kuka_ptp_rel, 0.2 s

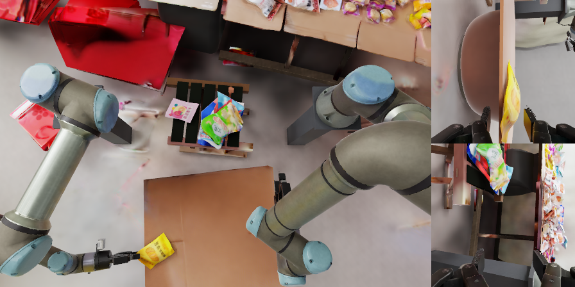R joints 233 -51 106 -81 -124 -104, -254 -250 486, 94 0 -34, 34 0 94, 64. L joints -113 -1 70 -87 -30 -74, -567 306 168, 10 -98 -15, 1 -15 99, 45. Camera -304 -23 1426, 18 -1 -98, 0 -100 1

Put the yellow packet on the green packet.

R: GRIP(63.7)
L: PTP_REL {A1 0.32, A2 4.25, A3 -7.40, A4 14.39, A5 0.99, A6 -9.71}
L: GRIP(36.1)
